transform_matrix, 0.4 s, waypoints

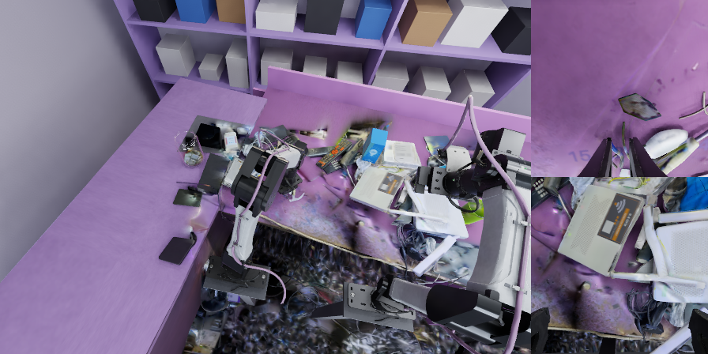R 274 -276 274, 45 -1 -89, -2 -100 0, 90. L 332 118 -7, -3 1 -100, 67 -74 -3, 11. Camera -121 114 831, 52 10 -85, 18 -98 0
right matrix: 0.894 -0.023 0.448 0.274 -0.021 -1.000 -0.011 -0.276 0.448 0.001 -0.894 0.274; gripper: 0.090
left matrix: 0.738 0.675 -0.026 0.332 0.675 -0.738 0.010 0.118 -0.013 -0.025 -1.000 -0.007; gripper: 0.011

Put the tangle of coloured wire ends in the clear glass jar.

left matrix: 0.743 0.670 -0.006 0.337 0.670 -0.743 0.004 0.119 -0.002 -0.007 -1.000 -0.016; gripper: 0.010
